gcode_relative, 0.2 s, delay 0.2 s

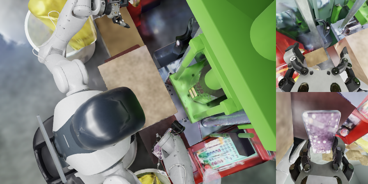R 264 -198 199, 0 0 -100, 42 -91 0, 76. L 357 450 434, 76 -31 -57, -38 -92 -1, 121. Camera 149 -91 1691, 7 14 -99, 90 -43 0

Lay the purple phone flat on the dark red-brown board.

T1 G91 G1 X1.1 Y1.2 Z-15.6 A0.0 B0.1 C-0.2 S48.0
